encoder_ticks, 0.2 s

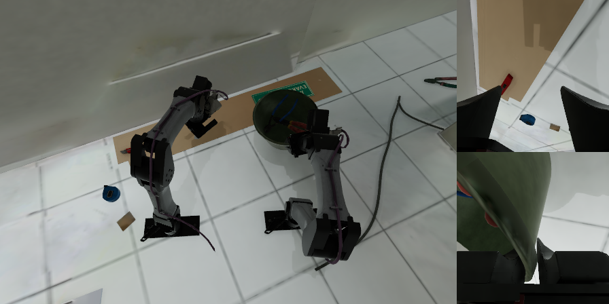R joints -9 57 52 -54 -4 73, 245 -225 173, 52 -2 -86, -85 -16 -51, 13. L joints -21 104 90 -61 -12 30, 360 150 143, 31 11 -95, -71 -63 -31, 87. Camera -173 11 945, 46 -1 -89, -6 -100 -2
1943,2694,2642,1430,2004,2876,13,1814,3226,3068,1350,1907,2392,87

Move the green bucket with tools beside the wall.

1843,2689,2601,1403,1874,2739,0,1771,3292,3037,1383,1865,2450,87
